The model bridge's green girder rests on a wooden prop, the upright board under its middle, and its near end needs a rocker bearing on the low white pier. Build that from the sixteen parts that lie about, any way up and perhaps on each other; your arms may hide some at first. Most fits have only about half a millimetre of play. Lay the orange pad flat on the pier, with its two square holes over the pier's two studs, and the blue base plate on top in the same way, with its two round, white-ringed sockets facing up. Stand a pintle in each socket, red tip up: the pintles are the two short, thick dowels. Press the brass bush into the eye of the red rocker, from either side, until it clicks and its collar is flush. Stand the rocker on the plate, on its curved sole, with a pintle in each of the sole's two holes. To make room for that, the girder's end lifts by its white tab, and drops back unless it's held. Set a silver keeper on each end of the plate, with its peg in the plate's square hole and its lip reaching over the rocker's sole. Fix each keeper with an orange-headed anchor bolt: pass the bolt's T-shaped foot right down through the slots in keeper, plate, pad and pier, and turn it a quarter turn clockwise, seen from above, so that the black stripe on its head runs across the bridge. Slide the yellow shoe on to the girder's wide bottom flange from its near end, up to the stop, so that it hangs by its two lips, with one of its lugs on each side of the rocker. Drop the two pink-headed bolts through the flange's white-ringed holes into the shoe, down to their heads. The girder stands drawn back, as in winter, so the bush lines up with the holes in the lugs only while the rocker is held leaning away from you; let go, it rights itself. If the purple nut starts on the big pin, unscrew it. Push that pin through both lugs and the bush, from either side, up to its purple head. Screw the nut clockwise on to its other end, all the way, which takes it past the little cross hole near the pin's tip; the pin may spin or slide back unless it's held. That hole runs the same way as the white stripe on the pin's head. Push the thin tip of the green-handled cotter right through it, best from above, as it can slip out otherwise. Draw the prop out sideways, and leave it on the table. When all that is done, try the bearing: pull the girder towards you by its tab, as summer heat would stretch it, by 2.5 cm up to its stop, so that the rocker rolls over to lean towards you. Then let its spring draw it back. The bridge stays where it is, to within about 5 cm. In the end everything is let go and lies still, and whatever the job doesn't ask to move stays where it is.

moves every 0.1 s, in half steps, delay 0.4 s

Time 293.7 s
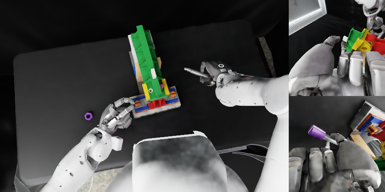C577 R566755336479597509474503403015e591639281 L490713294583452527515566573010e414694196

R509522495494540501500e473514506
R505520491491538503500e473512504
R502520486491534503500e475512504
R500520486494530501500e477512503
R500518484494528501500e479512503
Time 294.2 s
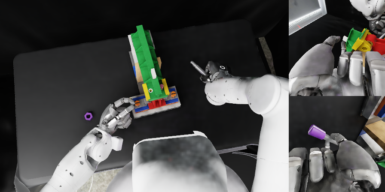C577 R570761338483598511436498423015e583643283 L490713294583452527515566573010e414694196

R498516484494526501500e482508501
R496514485494522501500e484508502
R496512485494518501500e486506500
R496508487496514501500e490504500
R495506491498508502500e494504501
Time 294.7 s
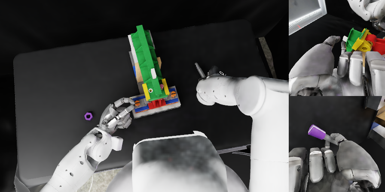C577 R571766334485598510416492447015e577646284 L490713294583452527515566573010e414694196

R499504496498504500500e496502499
Re498502500
hold
hold
hold
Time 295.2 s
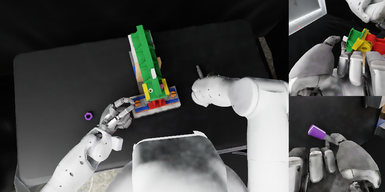C577 R570768331485599508410489459015e574647284 L490713294583452527515566573010e414694196

hold
R498504500
R498506500
R500508500
R500508500500502502500
R500508500
R500504500
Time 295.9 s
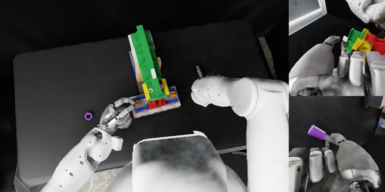C577 R570769331485599508409489459015e573648284 L490713294583452527515566573010e414694196

R500504500e486500500
Re484500500
R498502500
R500504500
R500502500500500500518
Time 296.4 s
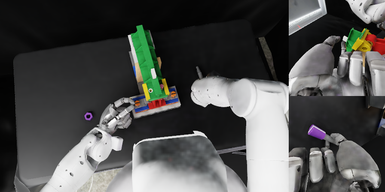C577 R571771331484599507409489460015e573650284 L490713294583452527515566573010e414694196

R500500500500500500518
R500500502500500500508
hold
hold
hold
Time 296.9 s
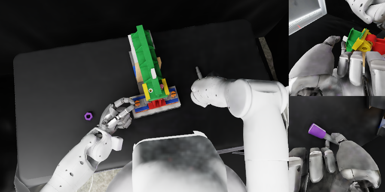C577 R570771331484598507409489460022e571650284 L490713294583452527515566573010e414694196

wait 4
L515498492504506503500e499500504
L555496470515518510500e504504517
L596494440528532516500e506508527
L614494416536540518500e509508536
L607498407538544518500e508506538
L584502414532538515500e507504533
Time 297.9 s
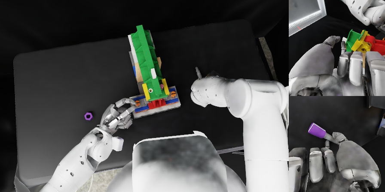C577 R570771331484598507409489460027e571650284 L494713292586453522516564575010e414694198

L551502443521524509500e505502521
L517500480508510503500e503502509
L503498496
hold
hold
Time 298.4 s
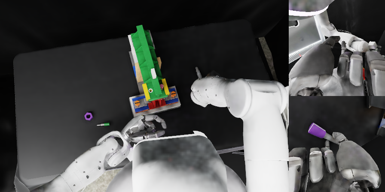C577 R570771331484598507409489460027e571650284 L519713270592467478535545582010e416695206

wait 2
L504502499502500500500e502502502
L515504494506504503500e507504509
L530506488513508506500e511508518
L543510482519514511500e516510529
L552514476524518514500e521510538
L561520469532522515500e525510546
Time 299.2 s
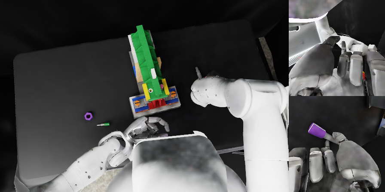C577 R570771331484598507409489460027e571650284 L521713268591469474538543582010e417696207

L568524466538524518500e532510555
L570528462542528518500e535506562
L569536458547532521500e538500568
L563544455553534522500e542494573
L555552458557536523500e543486575
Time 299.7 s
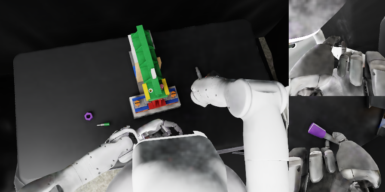C577 R570771331484598507409489460027e571650284 L535718261588489454547529583010e422698217

L544560460561540523500e545480576
L531566470565540524500e547474574
L517568482567542522500e548466572
L505572495565542522500e550460568
L495572507563542522500e549456562
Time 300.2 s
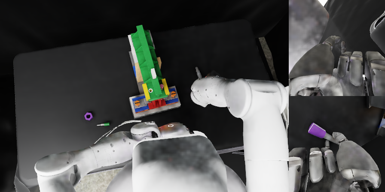C577 R570771331484598507409489460027e571650284 L550729250570530435567505574010e431697234

L485570522563542522500e548454556
L477562535560542519500e545454547
L473552544554538518500e540456541
L473542546548534517500e535458534
L475532547542530515500e532462527
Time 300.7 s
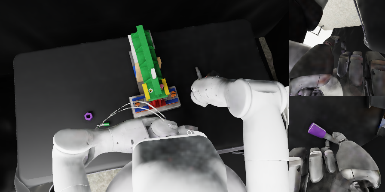C577 R570771331484598507409489460027e571650284 L553751246529584453593487534010e445687253

L477524543535524511500e525468520
L483516534523518510500e518478513
L491508519513510506500e511488508
L497502506506504501500e504496503
hold
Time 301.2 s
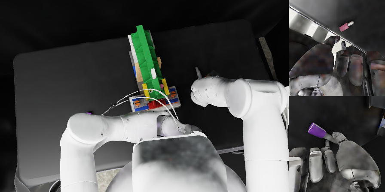C577 R570771331484598507409489460027e571650284 L545764258504600492600496497010e455676263

hold
hold
hold
L500500502500500500518
L500500500500500500518
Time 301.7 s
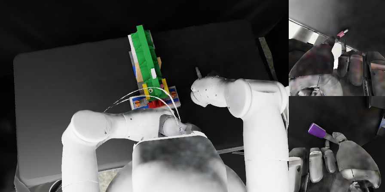C577 R570771331484598507409489460027e571650284 L544766261500600500600500490010e457673264

L500500500500500500508
hold
hold
hold
L500512500
L502524500
